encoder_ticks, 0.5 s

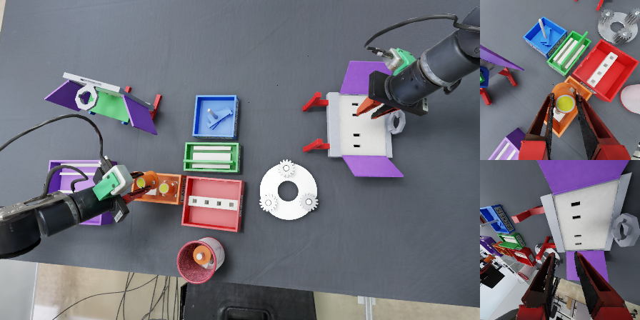R joints 30 128 -103 22 -78 31, 459 -362 126, -15 42 -90, -23 -90 -38, 27. L joints -16 129 -33 54 69 -44, 324 120 131, 37 -45 -81, -83 -56 -7, 30. Camera 297 -210 676, 13 19 -97, 1 -98 -19
2392,3507,873,2294,1164,2404,27,1870,3520,1676,2666,2834,1545,30

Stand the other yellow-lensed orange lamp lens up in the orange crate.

2367,3465,846,2138,1227,2228,26,1890,3456,1662,2610,2819,1573,0
